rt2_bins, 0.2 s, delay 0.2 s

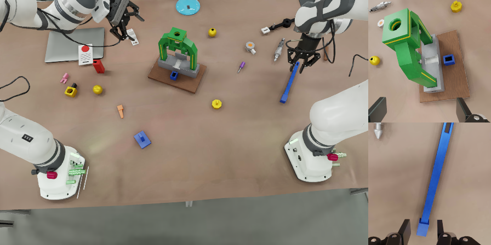R 338 -529 117, -30 7 -95, -29 -96 2, 38. L 473 164 265, -1 -60 -80, -81 48 -34, 88. Camera -315 14 1057, 41 -2 -91, -6 -100 -1

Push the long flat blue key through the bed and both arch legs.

0 127 127 118 129 127 118 145 128 128 128 128 128 128 1
